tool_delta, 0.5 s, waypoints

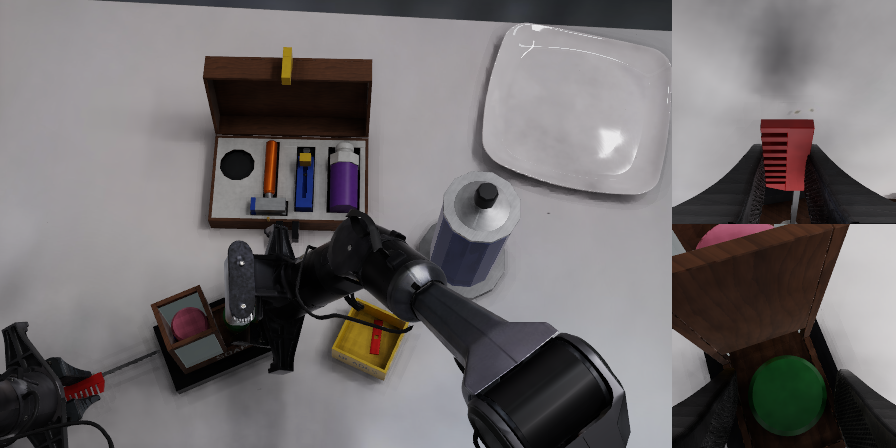R -108 928 275, -64 77 -4, -7 0 100, 52. L -285 936 190, 33 89 31, -40 -17 90, 22. Camera 985, 0 92 39, 100 0 0

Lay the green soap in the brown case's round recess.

R500500500500500500448 L505497497500500502478
